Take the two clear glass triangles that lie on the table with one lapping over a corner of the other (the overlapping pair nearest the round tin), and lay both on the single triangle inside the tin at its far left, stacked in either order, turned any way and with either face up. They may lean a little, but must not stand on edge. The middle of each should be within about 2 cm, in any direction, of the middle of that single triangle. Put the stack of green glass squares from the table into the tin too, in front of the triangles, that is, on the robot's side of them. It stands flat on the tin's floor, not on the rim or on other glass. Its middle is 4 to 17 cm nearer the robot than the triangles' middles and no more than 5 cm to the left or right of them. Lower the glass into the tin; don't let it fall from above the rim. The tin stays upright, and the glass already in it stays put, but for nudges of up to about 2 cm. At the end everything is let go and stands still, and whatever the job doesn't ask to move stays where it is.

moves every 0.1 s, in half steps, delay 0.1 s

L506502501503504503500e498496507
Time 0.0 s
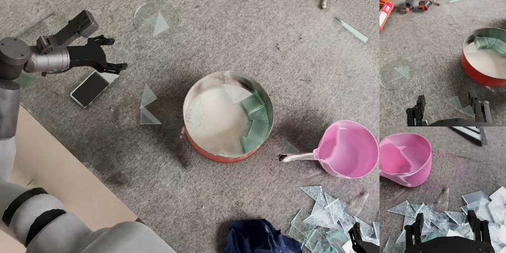C573 R615736254535557574590500457072e531729163 L457708363573558537546499411072e384710278

L524510501507512515500e493482523
L544522500513524528500e485462545
L558532499520538540500e482442564
L556546496523544551500e482426574
L546560491524548558500e488412577
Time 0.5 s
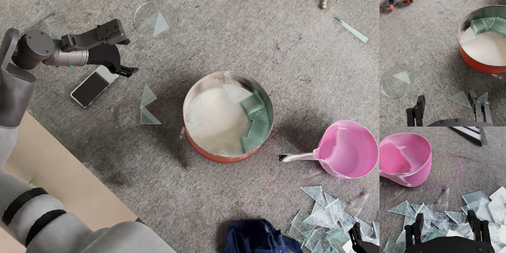C573 R615736254535557574590500457072e531729163 L466713363564570531525518405072e381702287

L528570493525550562500e494404575
L505572496523548564500e500400567
L483566498521544560500e504402556
L470554501517536553500e508414542
L465540505511526542500e508434529
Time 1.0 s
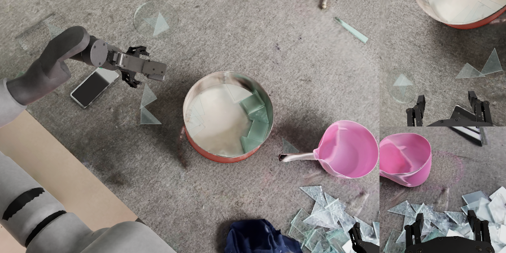C573 R615736254535557574590500457072e531729163 L469730362532591527470537412072e380679303

L475524505506516526500e507458518
L490508503502506509500e502482506
hold
hold
hold
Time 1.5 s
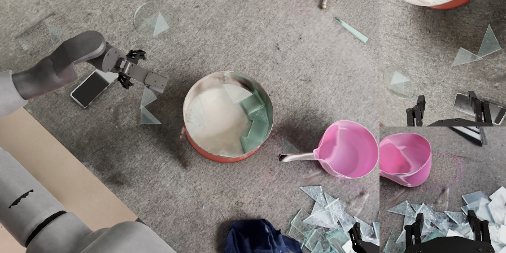C573 R615736254535557574590500457072e531729163 L465734363520594528456535417072e381671307

hold
L500502500e500500500
L501506502500504500500e500502500
L503512503498510501500e501506502
L505516503498514501500e504510502
L508522504498516501500e505514503
L510528502498520501500e507518505
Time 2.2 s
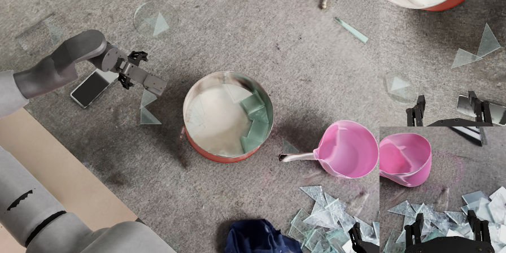C573 R615736254535557574590500457072e531729163 L466737363522594526449534421072e382672307

L513532500497524503500e509520505
L516534497497528503500e512520508
L520536496498532504500e516520510
L521540494497534505500e519520513
L524540491497538505500e523518515
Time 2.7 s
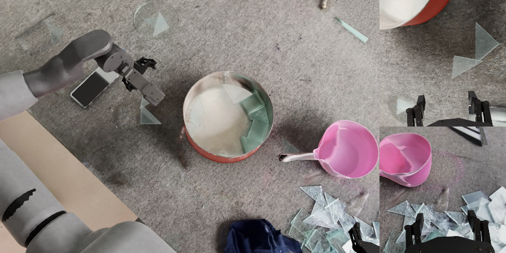C573 R615736254535557574590500457072e531729163 L469745363524595519431531434072e384676309

L524538491498540507500e525514518
L522538490499542508500e528512521
L520534489499542508500e529508523
L515532490499542511500e530504522
L512528496500542513500e532502523
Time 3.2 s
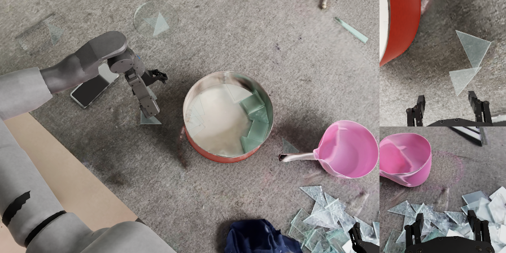C573 R615736254535557574590500457072e531729163 L474756359521598507408522468072e391679314

L506524498501540514500e532498523
L501518502501538514500e528494521
L498514504501536514500e526490520
L494510508503530513500e524490517
L490506510503526513500e519490513
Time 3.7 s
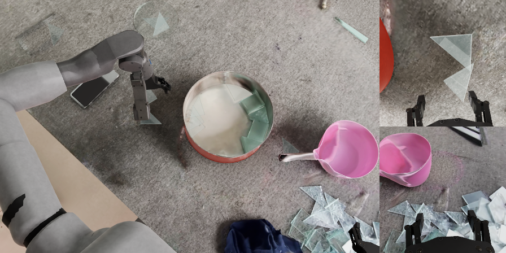C573 R615736254535557574590500457072e531729163 L474762359510600502401510502072e398678319

L492504509503522510500e517490512
L496502508502516506500e512492508
L497500505501508504500e507496505
Le505498503
hold
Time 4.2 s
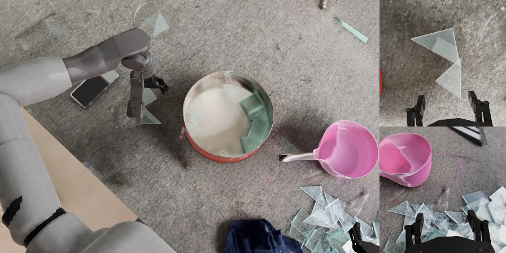C573 R615736254535557574590500457072e531729163 L471763361503600502401503516072e401676321

hold
L504498499
L504498499
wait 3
L499504498500500500489
L497506497498500501489
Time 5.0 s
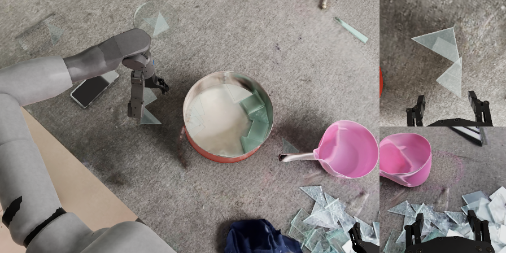C573 R615736254535557574590500457072e531729163 L472763361503600502401502517072e401676321

L497508497498500501493
L496510495
L493510495
L493510495e503488503
L493508498500500503500e504486505
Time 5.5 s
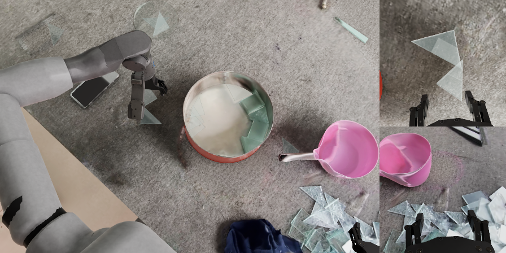C573 R615736254535557574590500457072e531729163 L471765360503600501401502517062e401676321

L494504499
L496506498498498501500
L497508497
L496508498
L495510497500500503500
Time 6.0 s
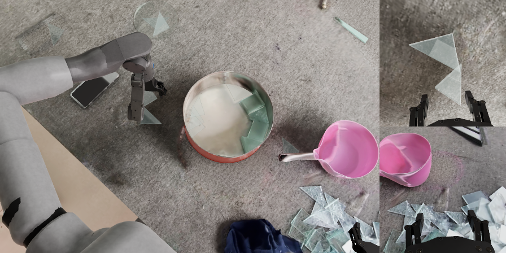C573 R615736254535557574590500457072e531729163 L471766359502600501401501516062e402675322

L495510497
L496510495e507488505
L496510498e505486506
L497506503
L497506503
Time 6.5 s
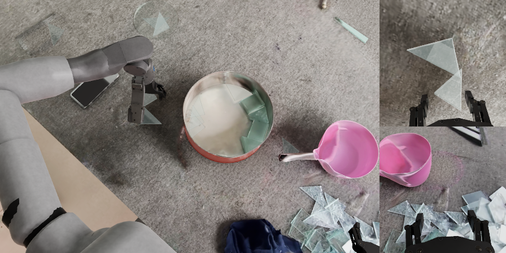C573 R615736254535557574590500457072e531729163 L470768358500600500401500517062e403674322

L498506501
L498508501
L497510500
L497510500
L497508500
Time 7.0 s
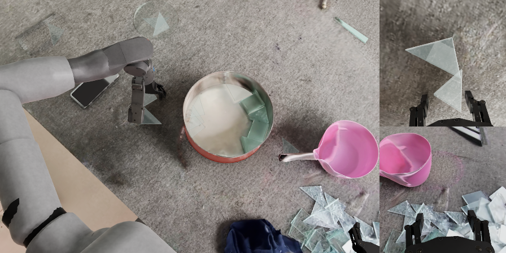C573 R615736254535557574590500457072e531729163 L470769358501600501401500516062e403674322

L497508500
L497508500e507490505
L497508500e508490506
L498506501
L500500500
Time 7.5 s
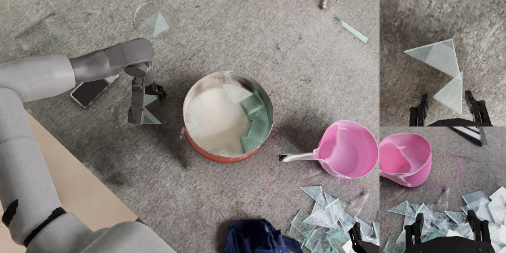C573 R615736254535557574590500457072e531729163 L470770358500600501401500517062e404673323

hold
hold
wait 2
L500498500
L500498500500500500473
L500500500500500500473
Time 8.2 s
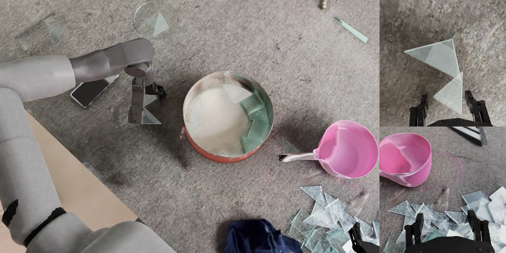C573 R615736254535557574590500457072e531729163 L470770358500600501401500516057e404672323

L500500500500500500483
L500500500500500500489
L500500500500500500489
L500500500500500500489
L500476500
L501452502
L519432505505516496490
